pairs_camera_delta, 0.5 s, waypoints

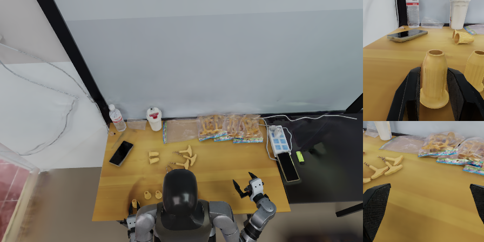R 282 265 987, -40 -57 72, 91 -34 23, 82. L -233 412 1055, -18 -81 57, 98 -15 9, 24. Camera 1152, -2 -57 -82

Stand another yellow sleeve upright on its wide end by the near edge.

R: position x=+0 y=+0 z=+0 | L: position x=-1 y=+17 z=-4 rotation rx=+0.7 ry=-1.5 rz=-2.7 grip=-11
